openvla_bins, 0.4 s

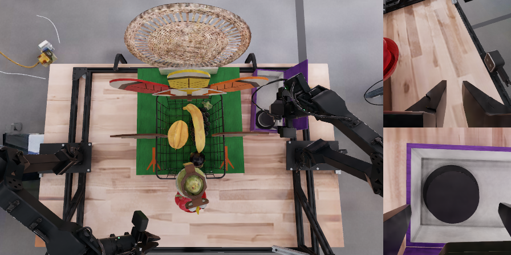R 320 -45 843, -24 12 96, 2 -99 13, 79. L -109 340 656, 74 19 65, -28 96 4, 13. Camera 920, 1 -13 -99

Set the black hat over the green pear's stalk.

121 133 157 126 130 130 255 128 128 128 128 128 128 37
